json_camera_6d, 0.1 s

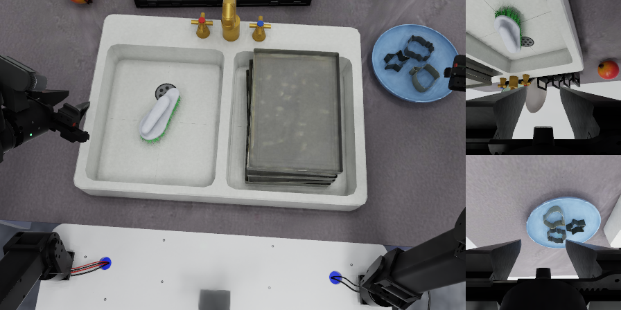R 454 -143 750, 6 -16 99, -99 -14 4, 66. L -274 -93 685, 36 -41 84, -88 -45 16, 44. Camera 816, 1 -31 -95
{"right": {"position": [0.454, -0.143, 0.750], "rotation": [-0.131, 0.978, 0.162, -0.990, -0.139, 0.036], "gripper": 0.066}, "left": {"position": [-0.274, -0.093, 0.685], "rotation": [-0.310, 0.796, 0.521, -0.880, -0.447, 0.160], "gripper": 0.044}}

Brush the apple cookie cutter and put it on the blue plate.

{"right": {"position": [0.454, -0.143, 0.750], "rotation": [-0.131, 0.978, 0.163, -0.990, -0.139, 0.036], "gripper": 0.066}, "left": {"position": [-0.276, -0.094, 0.682], "rotation": [-0.309, 0.790, 0.530, -0.879, -0.450, 0.159], "gripper": 0.045}}
